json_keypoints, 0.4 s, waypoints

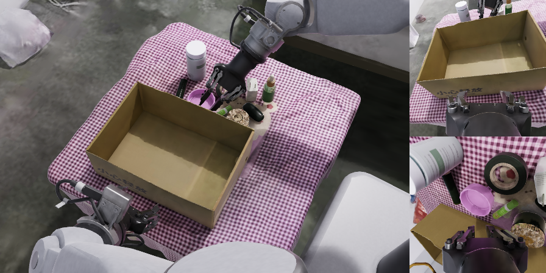R 589 -19 45, 31 67 -68, -87 -9 -49, 23. L 566 249 84, 19 -63 -75, -98 -8 -18, 69. Camera 284 457 869, 27 -43 -86, -85 -53 0
{"right": {"points": [551.3, -99.0, 125.8, 607.1, -17.0, 55.0, 570.1, -20.6, 34.4]}, "left": {"points": [542.7, 324.1, 174.4, 522.3, 245.1, 75.9, 609.2, 252.5, 91.8]}}

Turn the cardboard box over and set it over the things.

{"right": {"points": [549.8, -98.5, 124.9, 605.1, -16.3, 54.0, 568.4, -19.9, 33.6]}, "left": {"points": [543.0, 327.4, 147.6, 523.1, 245.9, 50.9, 610.7, 254.5, 66.9]}}
